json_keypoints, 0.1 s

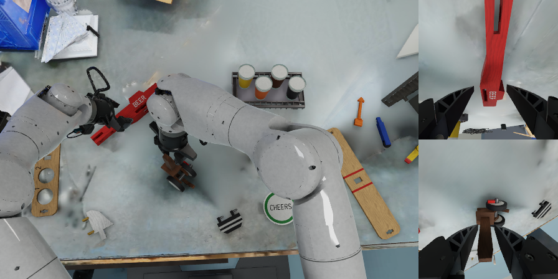R 399 98 125, -21 11 -97, -67 -74 6, 33. L 571 249 65, 32 -37 -87, 75 66 0, 75. Camera 120 6 1026, 34 -2 -94, -5 -100 0
{"right": {"points": [423.6, 84.8, 242.1, 416.6, 118.1, 123.9, 380.9, 78.6, 127.0]}, "left": {"points": [532.0, 294.2, 169.1, 606.4, 280.7, 64.6, 535.5, 218.2, 65.0]}}

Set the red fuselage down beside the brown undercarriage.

{"right": {"points": [428.1, 82.6, 257.2, 421.9, 116.5, 139.1, 385.5, 76.4, 142.0]}, "left": {"points": [532.1, 293.9, 169.2, 607.1, 280.9, 64.7, 535.2, 217.5, 65.0]}}
